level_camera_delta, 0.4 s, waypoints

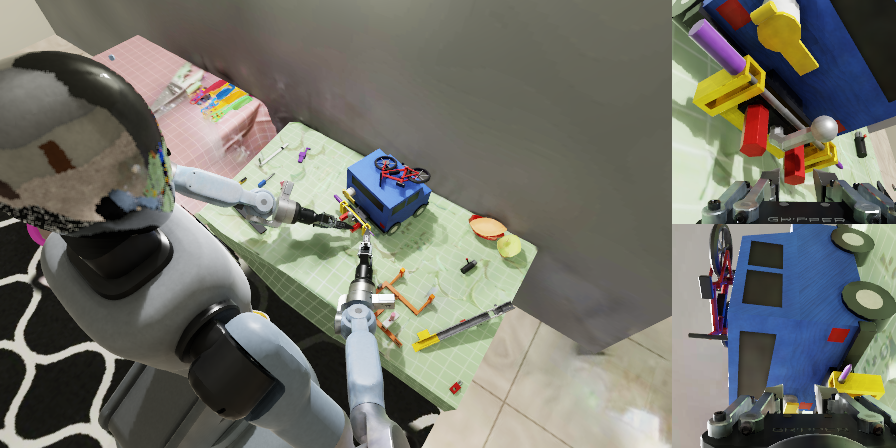R 98 1013 624, 13 10 99, 10 99 -12, 26. L 43 1070 683, 92 40 -3, 35 -83 -45, 27. Camera 1122, 0 84 55, 100 0 0

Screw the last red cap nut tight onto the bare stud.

R500500500500500500499 L515507501500500500499
